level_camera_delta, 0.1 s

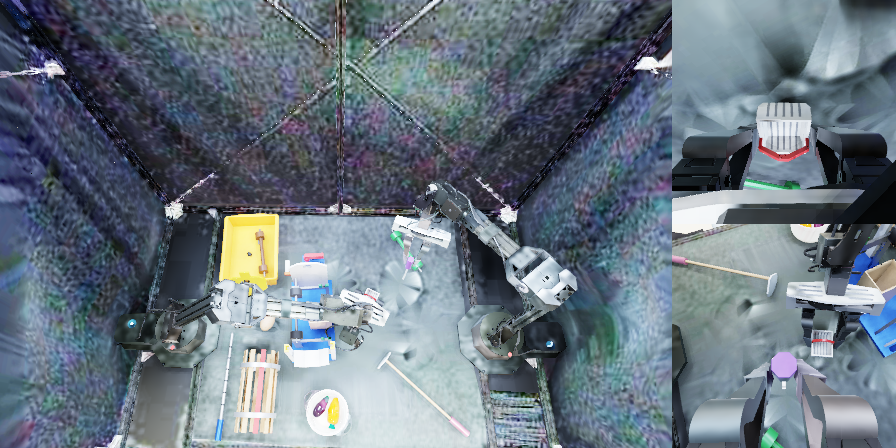R 194 995 380, -22 79 -57, -92 2 38, 16. L 97 1194 334, 21 88 42, -89 -1 46, 41. Camera 1236, -1 89 45, 100 1 0

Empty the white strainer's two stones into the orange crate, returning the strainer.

R500500500500500500484 L500500500500500500493
